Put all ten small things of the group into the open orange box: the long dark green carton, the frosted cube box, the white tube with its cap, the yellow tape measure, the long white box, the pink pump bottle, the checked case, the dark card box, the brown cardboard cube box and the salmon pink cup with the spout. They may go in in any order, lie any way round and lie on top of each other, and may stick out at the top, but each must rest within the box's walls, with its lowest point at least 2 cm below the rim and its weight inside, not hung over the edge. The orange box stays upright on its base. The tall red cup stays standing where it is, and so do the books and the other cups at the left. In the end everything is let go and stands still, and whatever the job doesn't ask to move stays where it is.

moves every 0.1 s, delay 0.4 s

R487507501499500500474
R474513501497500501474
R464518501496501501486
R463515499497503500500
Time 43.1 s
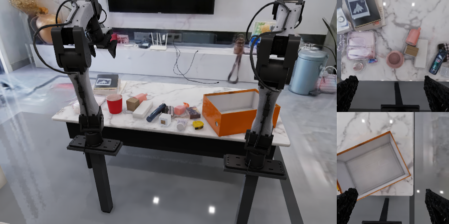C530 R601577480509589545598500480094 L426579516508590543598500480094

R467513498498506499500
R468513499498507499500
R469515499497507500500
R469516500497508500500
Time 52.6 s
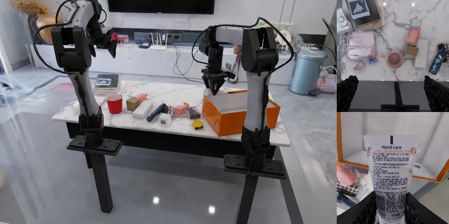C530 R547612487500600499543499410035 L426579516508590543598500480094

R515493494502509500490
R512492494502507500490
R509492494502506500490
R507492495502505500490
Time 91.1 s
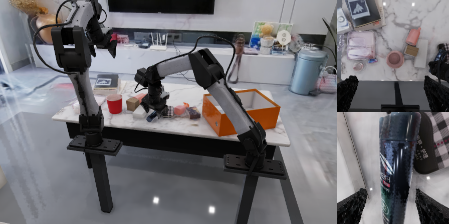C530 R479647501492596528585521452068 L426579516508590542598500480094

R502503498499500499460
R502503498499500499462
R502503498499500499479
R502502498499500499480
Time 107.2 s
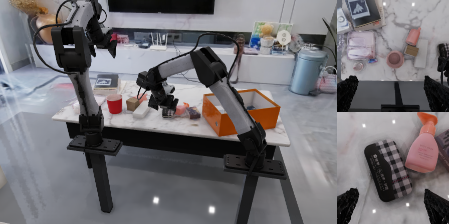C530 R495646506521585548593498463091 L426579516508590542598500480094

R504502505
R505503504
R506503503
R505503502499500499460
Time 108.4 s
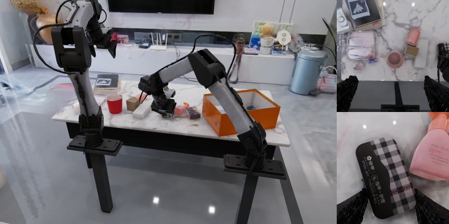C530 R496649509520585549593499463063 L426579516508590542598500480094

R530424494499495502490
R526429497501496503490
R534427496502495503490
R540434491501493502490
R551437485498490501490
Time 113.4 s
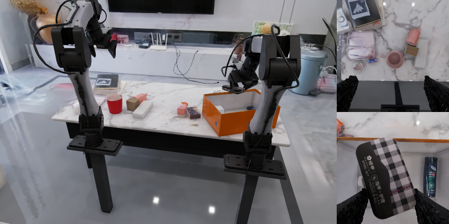C530 R576612496489590542597500525063 L426579516508590542598500480094

R518533516508518496490
R517530525510518495490
R515531530510518495490
R513535530508516495490
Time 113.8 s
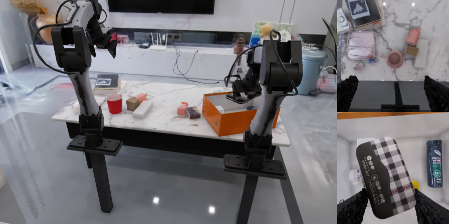C530 R579624489492590542599503514063 L426579516508590542598500480094

R512536529507515495490
R512532524507512495490
R511528519506508496490
R510515514505506496490
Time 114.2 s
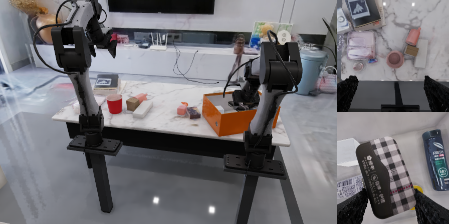C530 R582636494499588548600501499063 L426579516508590542598500480094

R509506511504504496490
R508501509503503495490
R508502505502503495490
R508504502500503496518
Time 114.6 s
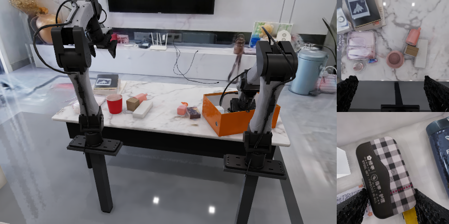C530 R583646498503586550600501492063 L426579516508590542598500480094

R507505500499503496518
R506506499498502497516
R504506497497502498500
R502505497
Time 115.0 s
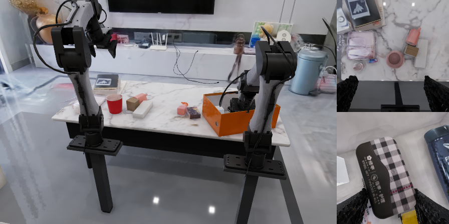C530 R583645500505584554600500491064 L426579516508590542598500480094

R500503497
R499481498
R498461498
R490438501
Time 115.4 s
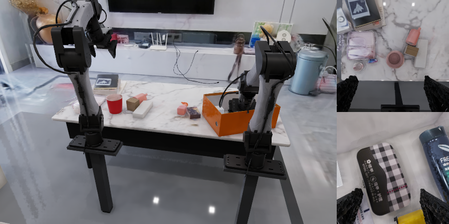C530 R585646500508584553599498489080 L426579516508590542598500480094

R482421505502502500500
R470422503500504501500
R465432496495507501500
R458448493492511502500
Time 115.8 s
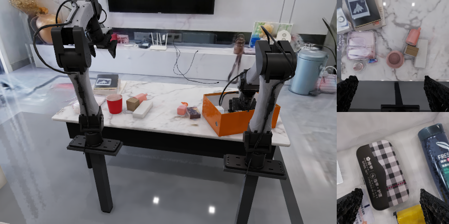C530 R584639501509585552599497488080 L426579516508590542598500480094

R453457493492514501500
R457479493491515501500
R465493492491517500500
R473500493492518499489
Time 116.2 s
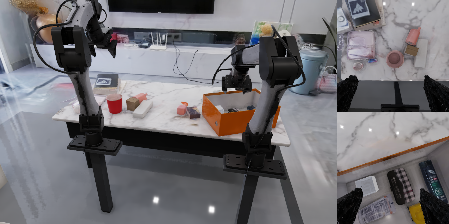C530 R571613507508581558599499488080 L426579516508590542598500480094

R473499497495517499489
R470497500497516499494
R469496501498516499500
R470499502498516499500
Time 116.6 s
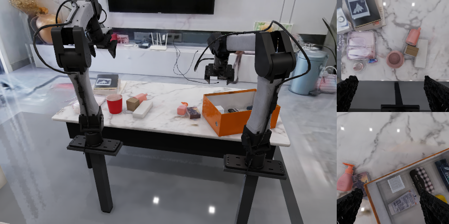C530 R553608508511585552598500479076 L426579516508590542598500480094

R471503501498516498500
R473509500498515498500
R474513500498515497500
R477518500498514497500
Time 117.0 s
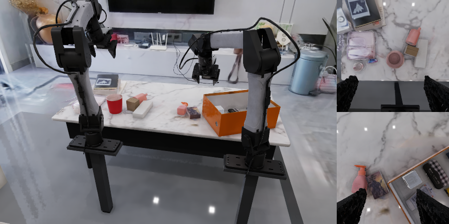C530 R538608511516585550595501468070 L426579516508590542598500480094

R479521501498514497500
R483525500498514497500
R485527500498513497500
R494518498499510497500
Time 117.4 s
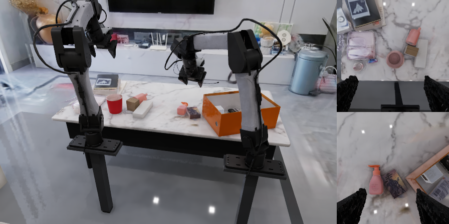C530 R525613513520586548590502457070 L426579516508590542598500480094

R496516497499508496500
R497513498499507496500
R496514500499506496500
R498514498498505496500
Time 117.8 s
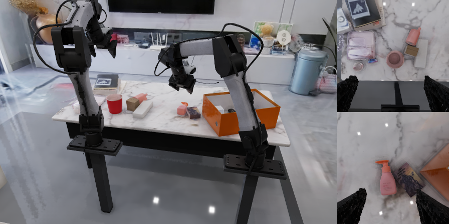C530 R517623514525586544585502448070 L426579516508590542598500480094

R501511498498504496500
R501507499499504496500
R501505499499503496500
R501506499499503496500
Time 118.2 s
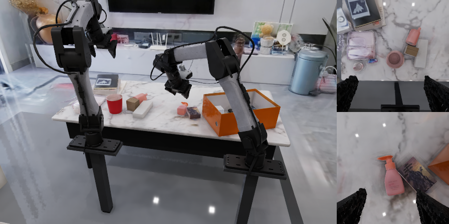C530 R513629515527586543583503444070 L426579516508590542598500480094

R502506498499502495500
R502506498499502495500
R501506499499502496500
R502503499499502496500
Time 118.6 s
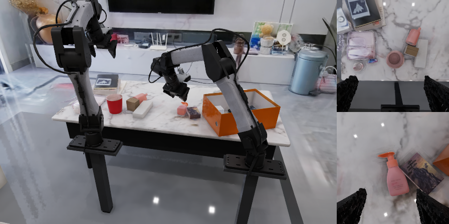C530 R511632515527586543581503441070 L426579516508590542598500480094

R504501499499501496500
R506499499499501496500
R506498498498501496500
R506498498498501496500
